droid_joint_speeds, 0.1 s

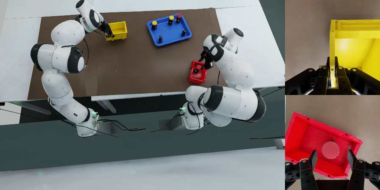R joints -22 -36 -2 -162 15 119 -122, 289 -480 107, -5 26 -96, 100 6 -3, 62. L joints -44 16 24 -111 -38 129 -88, 596 172 103, 4 -41 -91, 99 10 0, 10. Camera -243 -16 1138, 30 -2 -95, -6 -100 0

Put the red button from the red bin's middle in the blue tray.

[0.00, -0.03, 0.00, -0.01, 0.00, 0.00, 0.00, 0.29, -0.04, 0.02, 0.05, 0.03, -0.02, -0.04, 0.03, 1.00]
